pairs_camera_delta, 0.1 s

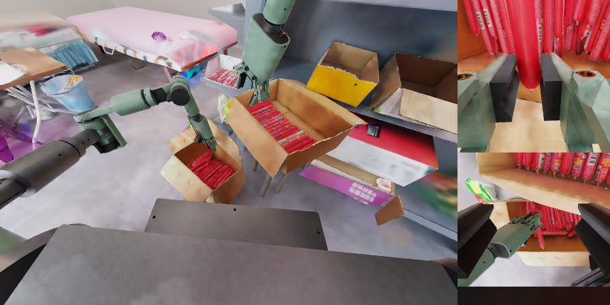R 56 -185 493, -15 34 93, 54 81 -21, 61. L -84 -22 769, 24 63 74, -70 -42 58, 15. Base. Head 5 52. Camera 876, 0 -62 -79

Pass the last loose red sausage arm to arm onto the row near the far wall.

R: position x=-33 y=+20 z=-15 rotation rx=+3.6 ry=-5.6 rz=+0.0 grip=-1 | L: position x=+7 y=-25 z=-53 rotation rx=-3.9 ry=+2.9 rz=-2.1 grip=-4 | head pan=-0.1 tilt=-0.1
